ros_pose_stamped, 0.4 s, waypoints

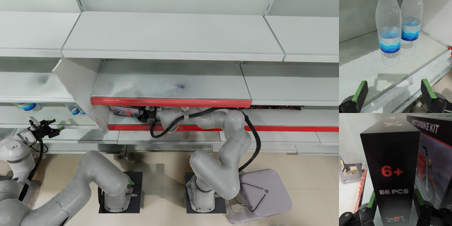R 459 190 38, 14 97 -21, 99 -14 0, 60. L 341 669 82, 76 -52 -40, -56 -83 2, 86. Camera -179 -33 1054, 53 -2 -84, 0 -100 2
right_pose: {position: {x: 0.4588, y: 0.1897, z: 0.0383}, orientation: {x: -0.587, y: -0.509, z: -0.476, w: 0.413}}
right_gripper: {position: 0.0600}
left_pose: {position: {x: 0.3411, y: 0.6691, z: 0.0817}, orientation: {x: 0.803, y: -0.238, z: 0.521, w: 0.167}}
left_gripper: {position: 0.0856}

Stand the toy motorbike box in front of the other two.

right_pose: {position: {x: 0.4586, y: 0.1898, z: 0.0442}, orientation: {x: -0.586, y: -0.507, z: -0.477, w: 0.416}}
right_gripper: {position: 0.0598}
left_pose: {position: {x: 0.3410, y: 0.6688, z: 0.0817}, orientation: {x: 0.803, y: -0.239, z: 0.520, w: 0.166}}
left_gripper: {position: 0.0854}
